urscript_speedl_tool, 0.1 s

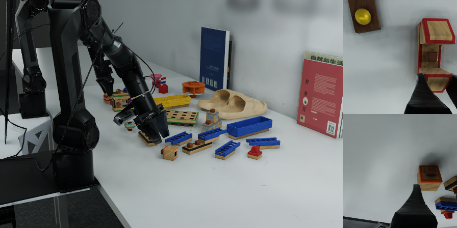R -26 392 1018, 46 87 -20, 40 0 92, 47. L -253 406 1559, 22 97 14, 52 0 -86, 31. Camera 451, 0 30 95, 100 -1 0

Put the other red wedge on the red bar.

speedl(in_tool([-0.008, -0.009, 0.087, 0.00, 0.00, 0.00]), a=5) # right
rq_move(133) # right
speedl(in_tool([-0.013, -0.001, -0.001, 0.02, -0.01, -0.08]), a=5) # left
rq_move(138) # left
